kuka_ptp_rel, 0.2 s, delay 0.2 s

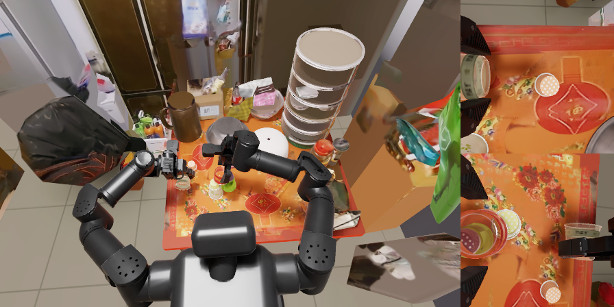R joints -77 -26 76 -97 -11 66 73, 493 -1 154, -1 27 -96, 100 7 1, 88. L joints -74 47 -75 -87 142 50 68, 524 183 96, 22 -4 -97, -5 -100 3, 60. Camera -142 -22 1224, 57 -2 -82, -6 -100 -2

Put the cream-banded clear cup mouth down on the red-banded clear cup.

R: PTP_REL {A1 -1.85, A2 -1.92, A3 -0.40, A4 -1.53, A5 -0.46, A6 0.53, A7 2.08}
R: GRIP(88.2)
L: PTP_REL {A1 7.29, A2 4.77, A3 3.63, A4 -14.22, A5 -14.15, A6 -10.34, A7 -2.99}
L: GRIP(58.5)
